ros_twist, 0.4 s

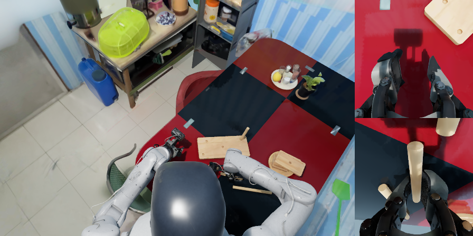R 361 -292 14, -5 -15 -99, 97 -25 -1, 14. L 492 2 113, 55 -46 -69, -64 -77 0, 36. Camera 21 13 1300, 48 0 -88, 2 -100 1

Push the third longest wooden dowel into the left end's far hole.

right_twist: {linear: {x: 0.044, y: 0.037, z: 0.070}, angular: {x: 0.29, y: -0.09, z: -0.16}}
right_gripper: {position: 0.000}
left_twist: {linear: {x: 0.000, y: 0.000, z: 0.000}, angular: {x: 0.00, y: 0.00, z: 0.00}}
left_gripper: {position: 0.036}
